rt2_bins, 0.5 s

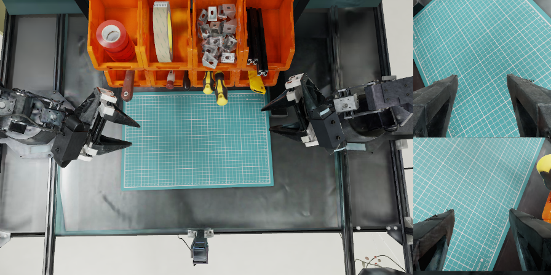R -33 -166 212, -4 77 -63, 78 42 46, 49. L -66 159 207, -13 -78 -61, -80 45 -40, 43. Camera -179 0 798, 17 -3 -99, -1 -100 3

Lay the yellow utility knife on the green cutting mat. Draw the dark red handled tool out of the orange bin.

0 127 129 114 63 65 180 53 129 136 96 198 54 79 79
